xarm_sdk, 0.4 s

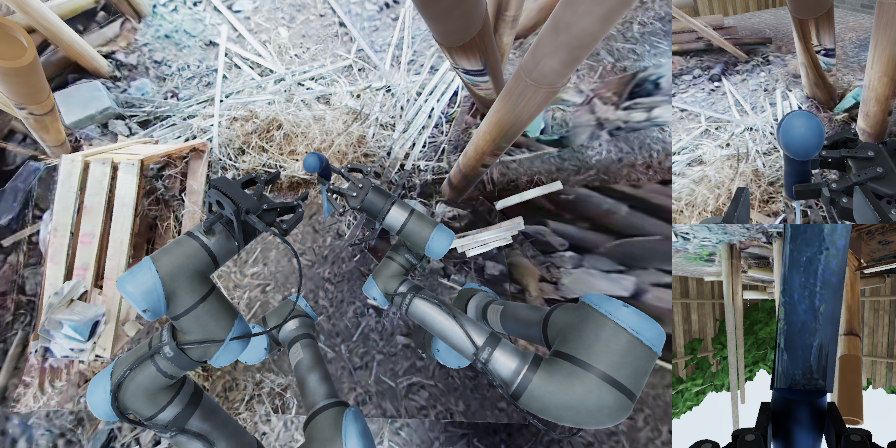R 428 62 517, 54 84 -2, -84 54 0, 36. L 360 124 612, 70 -54 -47, -61 -79 0, 69. Camera 144 13 1141, 25 4 -97, 1 -100 -4
right.set_servo_cartesian([427.7, 62.1, 517.0, 174.7, 89.0, -127.8])
right.set_gripper_position(351)
left.set_servo_cartesian([360.3, 123.6, 612.5, 179.9, -61.9, -37.3])
left.set_gripper_position(673)

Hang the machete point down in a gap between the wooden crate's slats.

right.set_servo_cartesian([427.8, 62.0, 516.5, 174.4, 89.0, -128.1])
right.set_gripper_position(0)
left.set_servo_cartesian([394.5, 92.9, 586.4, 178.8, -62.6, -36.4])
left.set_gripper_position(684)
